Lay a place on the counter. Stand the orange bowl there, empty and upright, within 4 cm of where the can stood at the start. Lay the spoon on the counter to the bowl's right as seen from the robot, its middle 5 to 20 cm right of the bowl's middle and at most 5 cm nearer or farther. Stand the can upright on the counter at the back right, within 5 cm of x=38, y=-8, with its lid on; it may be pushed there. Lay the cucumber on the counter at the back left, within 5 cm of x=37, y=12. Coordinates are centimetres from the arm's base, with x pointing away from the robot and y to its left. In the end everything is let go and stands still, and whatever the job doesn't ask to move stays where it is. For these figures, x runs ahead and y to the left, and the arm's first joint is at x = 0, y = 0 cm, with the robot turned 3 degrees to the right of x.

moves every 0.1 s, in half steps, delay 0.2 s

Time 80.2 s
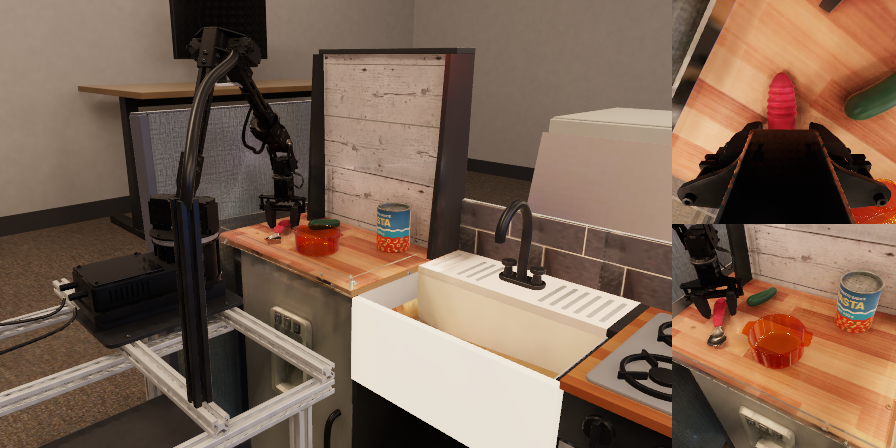C517 R473584524501600500403501523035

R500502500500500500490
R501502499499500501490
R501500499500500500490
R501470501
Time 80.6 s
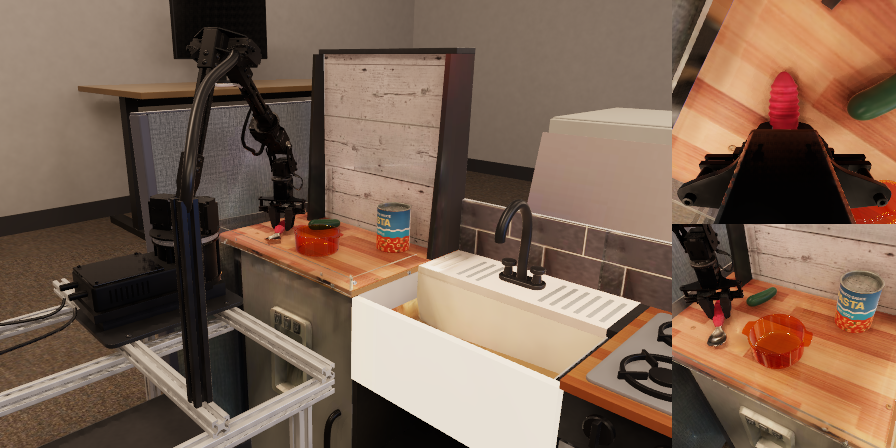C517 R473584523501600500403501524021

R503440506
R503428506
R504424510
R503452506
R501478507
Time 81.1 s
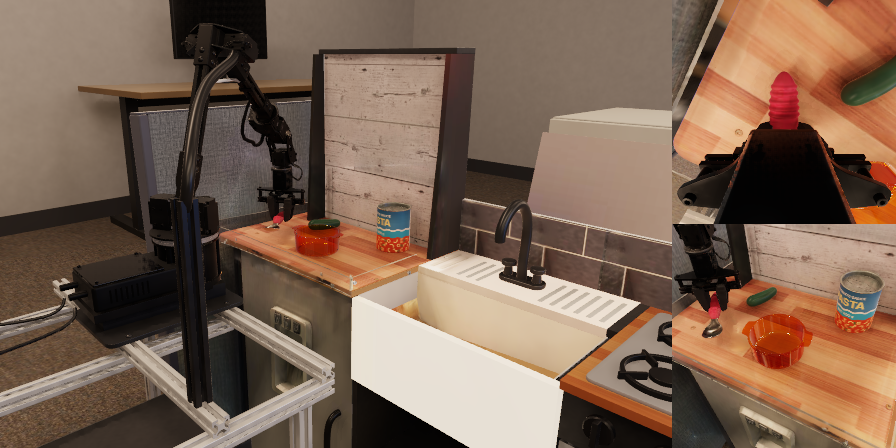C517 R472578522500600497403500524021

R501492504
R503494503
R501494501
R500492503
R500494503
R501496501
